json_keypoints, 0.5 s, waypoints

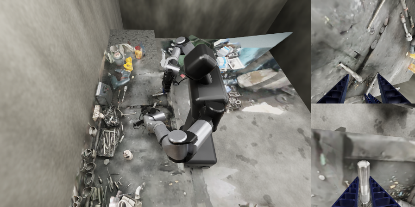R 238 -229 31, 8 1 -100, -25 97 -1, 19. L 384 34 114, 30 -57 -77, 56 -55 62, 51. Camera 292 610 1080, 1 -57 -82, -100 -3 0
{"right": {"points": [228.4, -230.2, 150.8, 242.7, -247.9, 31.4, 233.1, -210.0, 31.0]}, "left": {"points": [348.4, 102.5, 206.3, 403.6, 14.7, 136.2, 364.1, 54.0, 91.9]}}

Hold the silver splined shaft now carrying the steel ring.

{"right": {"points": [226.4, -229.8, 142.3, 236.8, -237.5, 22.6, 231.8, -218.1, 22.6]}, "left": {"points": [348.7, 102.5, 206.4, 404.3, 14.4, 136.7, 364.2, 54.3, 91.7]}}
